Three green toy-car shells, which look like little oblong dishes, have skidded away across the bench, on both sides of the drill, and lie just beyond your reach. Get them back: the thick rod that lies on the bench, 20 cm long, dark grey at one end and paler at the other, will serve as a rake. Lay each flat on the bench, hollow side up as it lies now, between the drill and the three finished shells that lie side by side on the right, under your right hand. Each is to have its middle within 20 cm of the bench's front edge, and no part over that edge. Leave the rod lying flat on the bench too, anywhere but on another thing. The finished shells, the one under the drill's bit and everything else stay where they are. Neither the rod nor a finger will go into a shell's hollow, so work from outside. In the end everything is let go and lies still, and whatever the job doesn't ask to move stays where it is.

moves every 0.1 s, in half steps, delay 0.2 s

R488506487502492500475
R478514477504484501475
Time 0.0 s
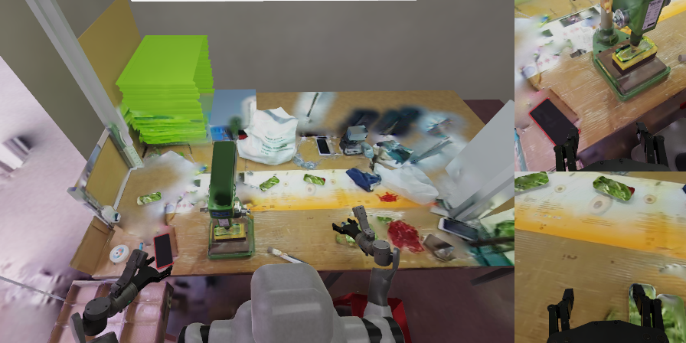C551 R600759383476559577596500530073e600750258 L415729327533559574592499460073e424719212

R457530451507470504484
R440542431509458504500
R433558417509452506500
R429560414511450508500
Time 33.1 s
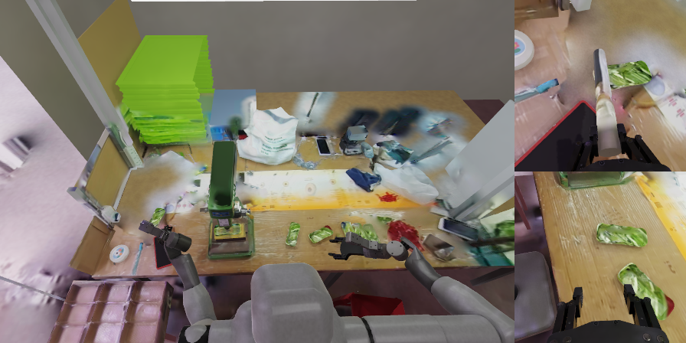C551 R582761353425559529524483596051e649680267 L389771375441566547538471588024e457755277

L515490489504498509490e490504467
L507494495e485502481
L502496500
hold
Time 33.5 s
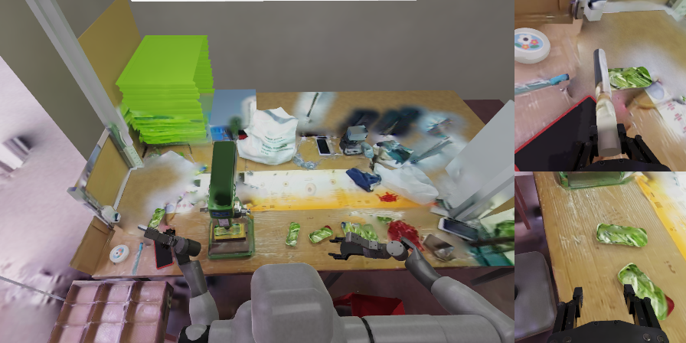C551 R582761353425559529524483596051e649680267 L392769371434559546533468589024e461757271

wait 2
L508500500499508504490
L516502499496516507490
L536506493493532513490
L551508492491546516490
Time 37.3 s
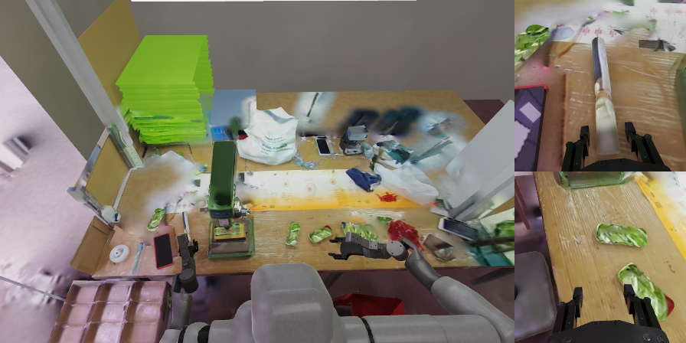C551 R582761353425559529524483596051e649680267 L417789372475550583596500529046e430744238

hold
L500492500
L500486498
L499464496
L498450491
L476450509496508499500
L454462525488516498500
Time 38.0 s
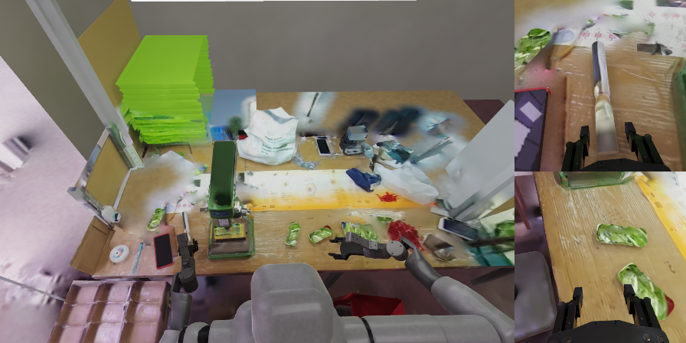C551 R582761353425559529524483596051e649680267 L418785372475551583596500529046e429744239

L411476549484522499527
L387492565480528498527
L367496561480526500517
L369494555484522501500
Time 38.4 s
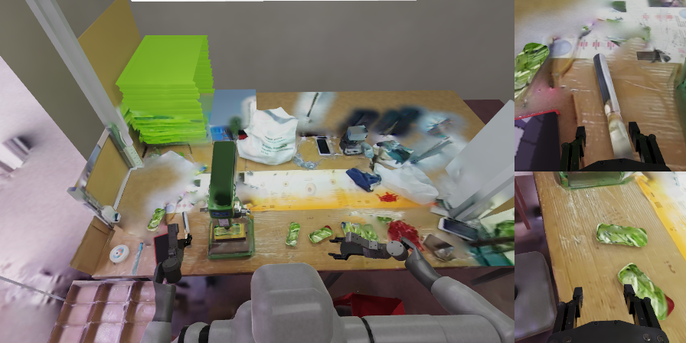C551 R582761353425559529524483596051e649680267 L408780378489559580599498514063e418738246

L377496545485518503500e446434587
L382492540489518504500
L398488533493514503500
L401488525493510503500
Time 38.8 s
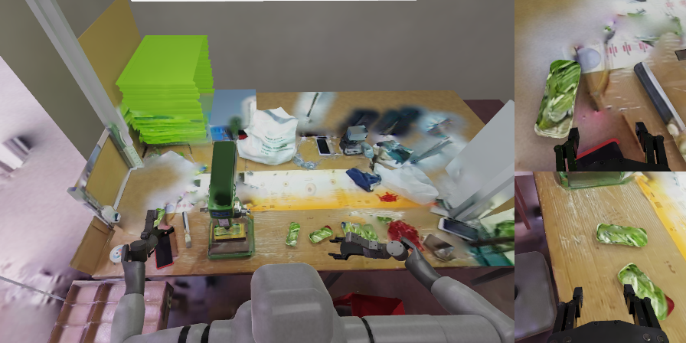C551 R582761353425559529524483596051e649680267 L385780388503569573600499496072e403724264

L433490519496508501500
L450488514
L478494508
L493498503
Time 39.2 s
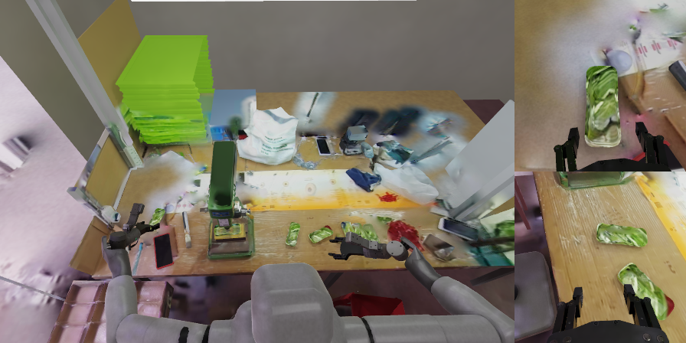C551 R582761353425559529524483596051e649680267 L369779393508572569599500488072e401717277

hold
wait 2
L501506504500504500500
L504514509
L509528518500504500500
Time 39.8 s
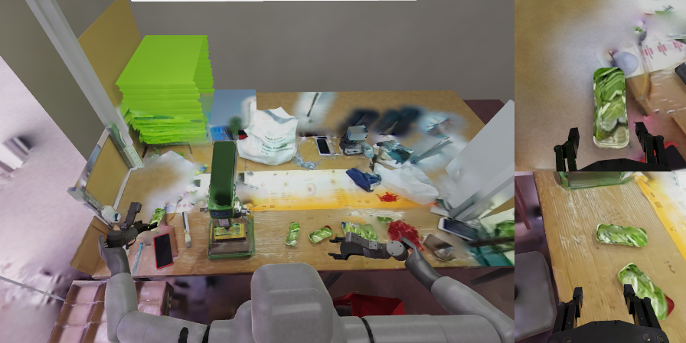C551 R582761353425559529524483596051e649680267 L367779393508572569599500488072e402717280

L511538525500508500500
L513538529498508498500
L509534528
L505522524
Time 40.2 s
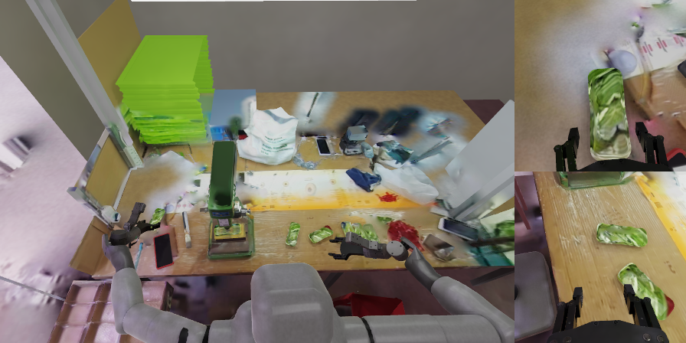C551 R582761353425559529524483596051e649680267 L369785397511572568599501483072e404718286

L505514515
L502506509502502500465
L501502504502502500465
L498500500500500500476
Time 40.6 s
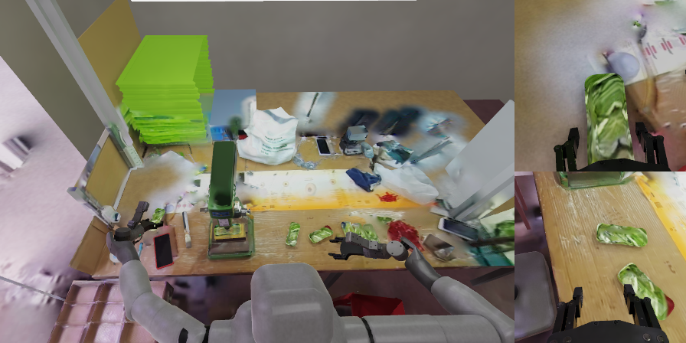C551 R582761353425559529524483596051e649680267 L370789401512572568598500482067e408718294

L500500500500500500490
L502486498500500500490
L503472495500500500490
L500452492
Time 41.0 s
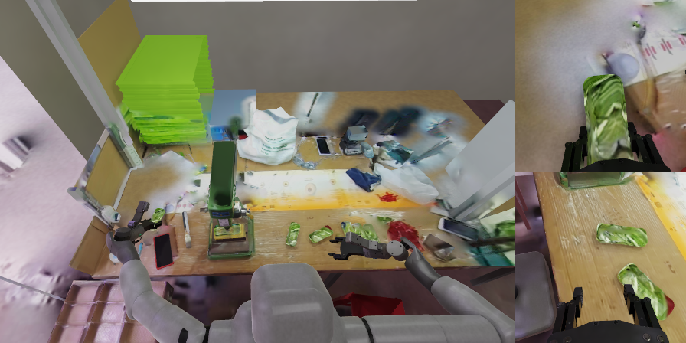C551 R582761353425559529524483596051e649680267 L370789401513572568598500482048e408718294

L502442488
L502450492
L502468492
L499486496
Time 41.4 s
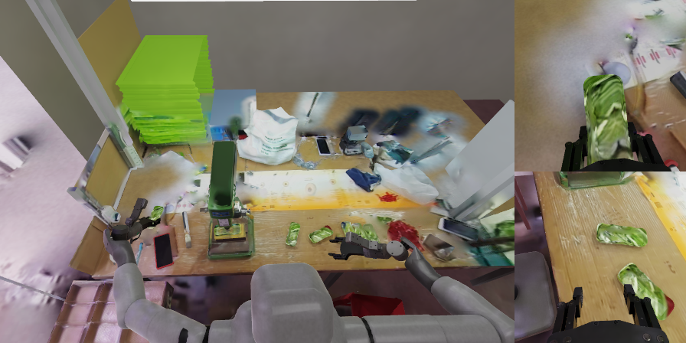C551 R582761353425559529524483596051e649680267 L371780400513572568598500482048e405717288

L498494498
hold
hold
L496498499
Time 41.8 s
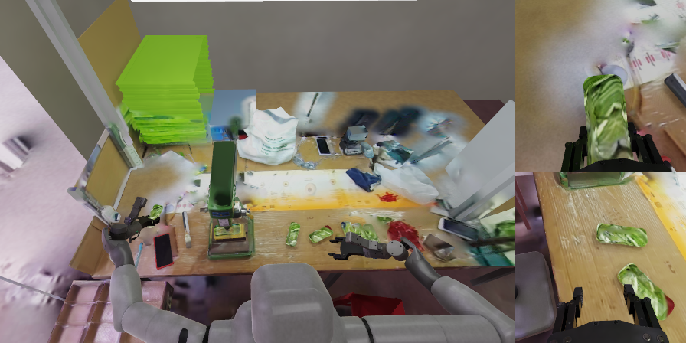C551 R582761353425559529524483596051e649680267 L372777399513572568598500481048e403716286

L496498499
L496498499
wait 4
L509498487498508500490
L519494475494518501490
L538492451489536506490
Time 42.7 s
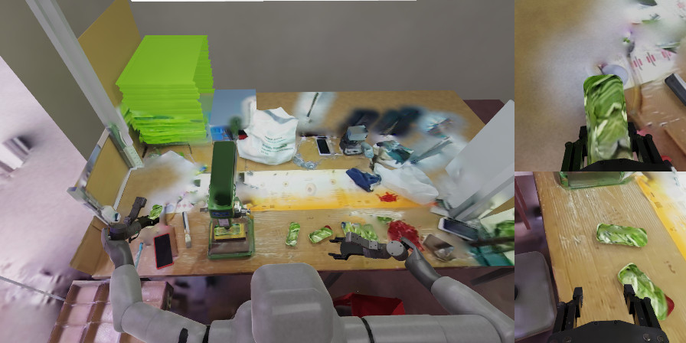C551 R582761353425559529524483596051e649680267 L372777399514572568598500481048e403716285

L556486434486550507490
L567486420486556509490
L574486415486560509490
L584486409486560509490
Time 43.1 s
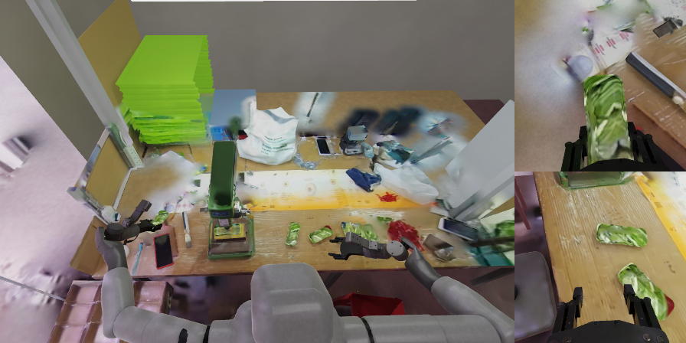C551 R582761353425559529524483596051e649680267 L381774388529577557589500454048e399711281

L590484408487560512490
L602484406489558512490
L610484408490554510490
L618484409493548507490
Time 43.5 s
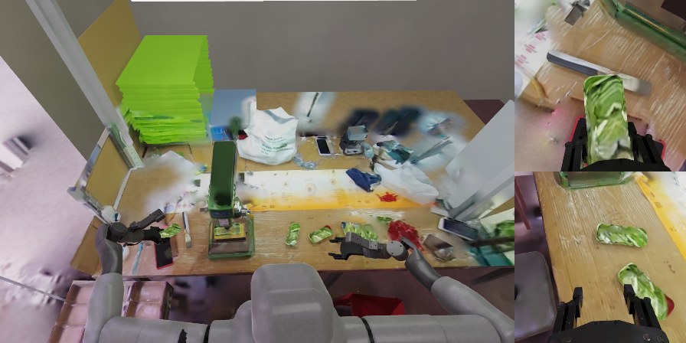C551 R582761353425559529524483596051e649680267 L398769371542584535562501422048e394702272

L621482416495542505490
L624486423495530503490
L632484433498522500490
L635488439498514498490
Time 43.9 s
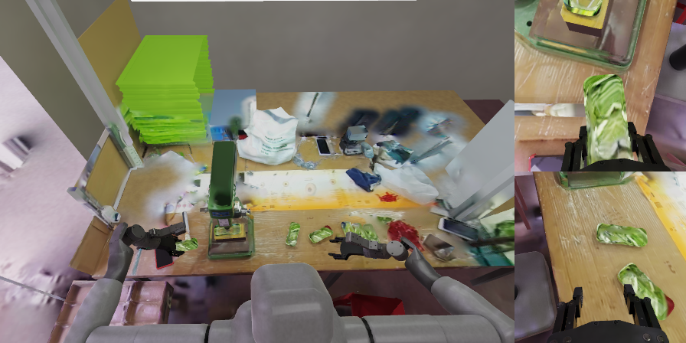C551 R582761353425559529524483596051e649680267 L422765354547587518536500407048e392690264

L637490446499508496490
L640492455500500492490
L644492462500494488490
L644494472502490488490
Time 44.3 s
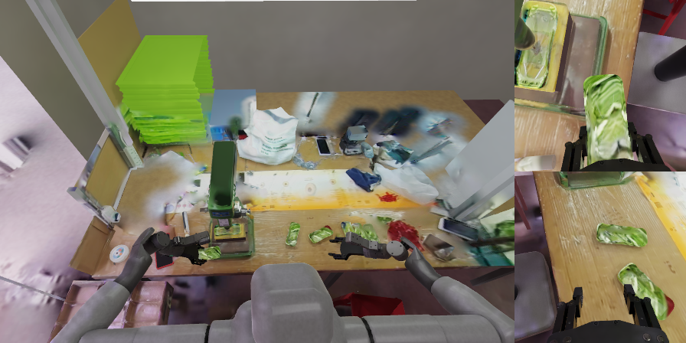C551 R582761353425559529524483596051e649680267 L449761345550585516530500405048e392682262

L645496478503486486490
L637496489505484485490
L626500495505484487490
L610504500504482489490e540642526
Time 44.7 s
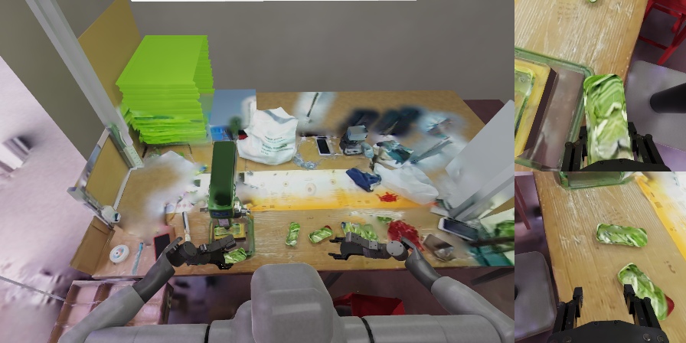C551 R582761353425559529524483596051e649680267 L476761341554581524541499409048e393693265

L601506504504482489490e555640523
L590510510504480489490
L583514513504480491490
L576520517502476490490
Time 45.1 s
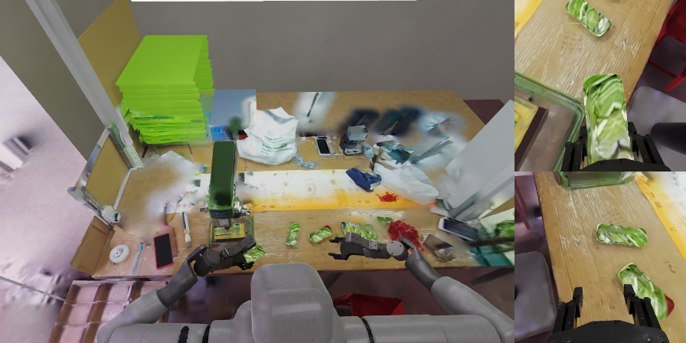C551 R582761353425559529524483596051e649680267 L496762344554577536554501416048e401718270

L571522522502474492490e585588513
L567534534501470494490e596580511
L565538544503466496490
L562552555499458496490
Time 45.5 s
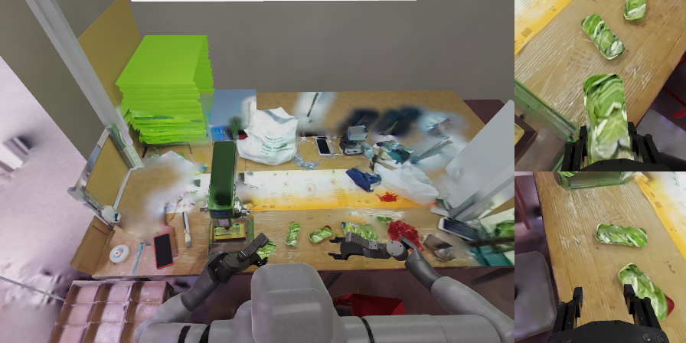C551 R582761353425559529524483596051e649680267 L509766350548573549570501429048e418739272

L561564563497454495490e625556509
L548570556497462495490e582526520
L535568548498474498490
L518556530498486500490
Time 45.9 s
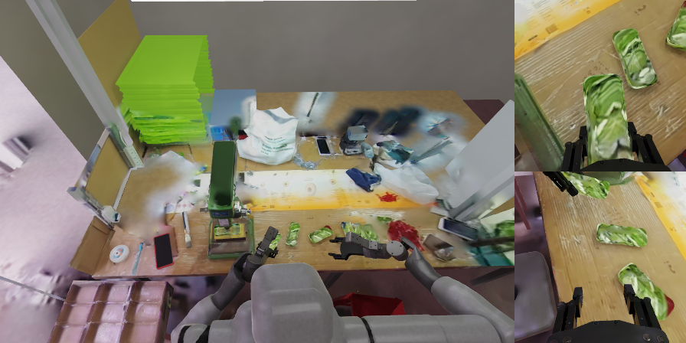C551 R582761353425559529524483596051e649680267 L519777363532572562589500454048e441753273

L512546511
L507528504
L504516501e487494512
L502504500502502500517e487494512
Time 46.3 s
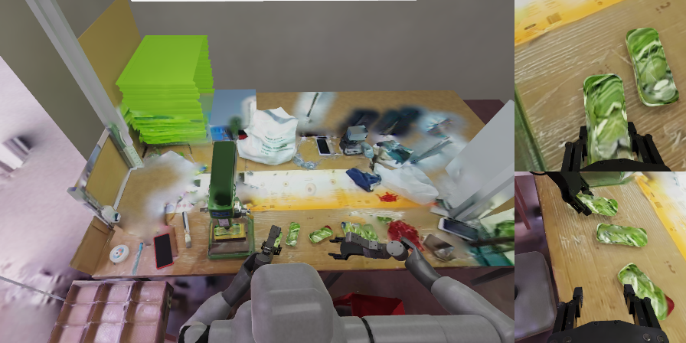C551 R582761353425559529524483596051e649680267 L522788368527572564593499462048e447754276

L500500502502502502517
L504500499500500500513
L504500499
L504500499
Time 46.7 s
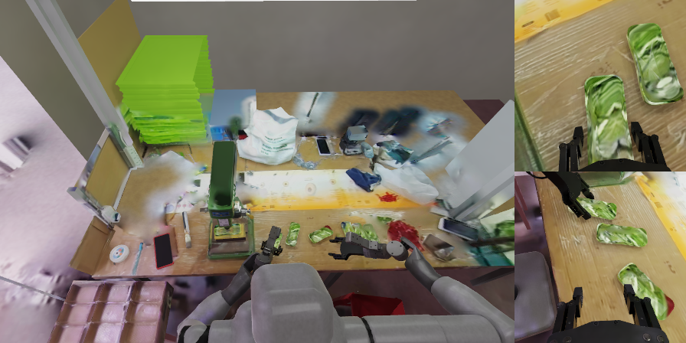C551 R582761353425559529524483596051e649680267 L522789369526572564592500462062e445753277

L505500497
L503500496
hold
hold
hold
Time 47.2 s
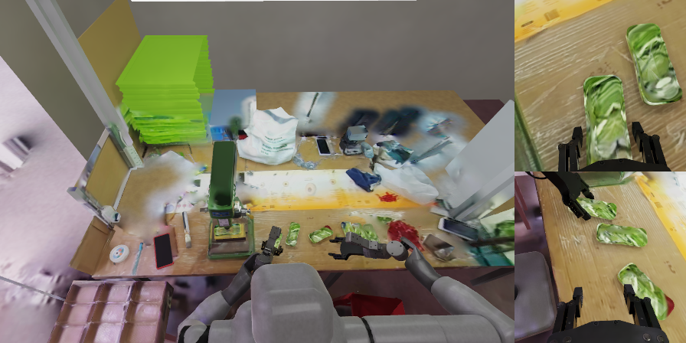C551 R582761353425559529524483596051e649680267 L522789368526572564592500462063e445753277

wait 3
L498490498
L497478493
L495454485502502498500
L492436480507502497500
L487420475518508491500e444484485
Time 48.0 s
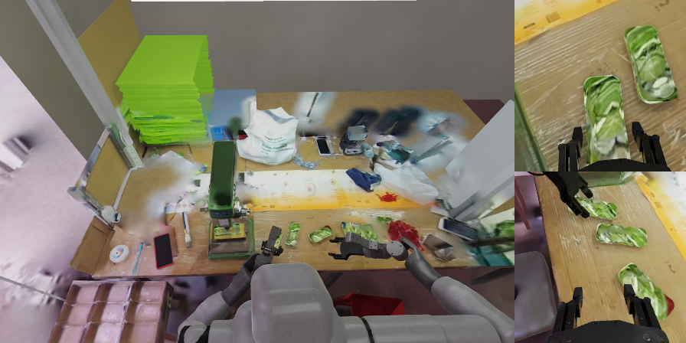C551 R582761353425559529524483596051e649680267 L522786367527572564592500462063e444753276

L485414471527512487500e410470480
L487434475527512489500
L494456480520510492500
L494484489509504498500
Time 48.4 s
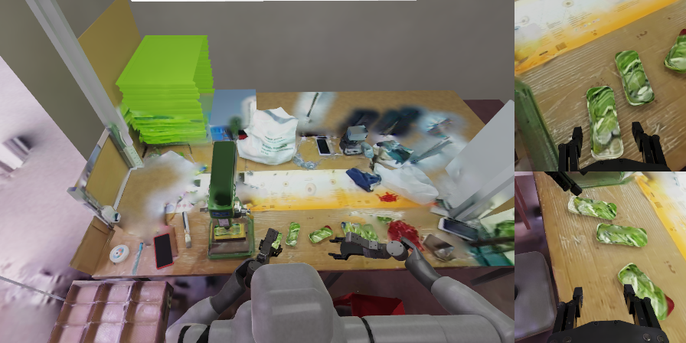C551 R582761353425559529524483596051e649680267 L520769363535560572590499457063e435750273

L497498495
hold
hold
hold
